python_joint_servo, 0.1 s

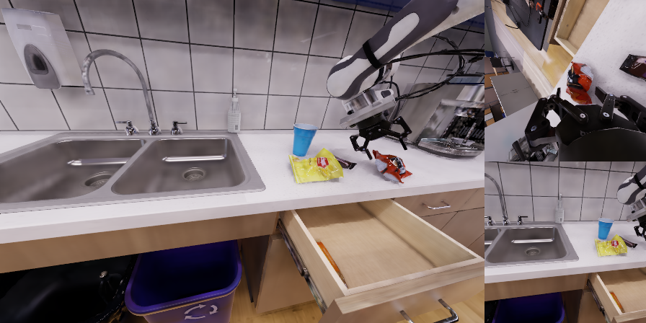R joints 7 50 -20 -74 -12 92 46, 585 -184 253, -54 -37 -76, 61 45 -65, 84. Camera 250 410 441, 86 -23 -46, -24 -97 5
arm.servo_j([0.127, 0.878, -0.353, -1.296, -0.212, 1.610, 0.809])
arm.gripper.move(0.084)

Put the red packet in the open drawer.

arm.servo_j([0.125, 0.931, -0.358, -1.280, -0.211, 1.621, 0.838])
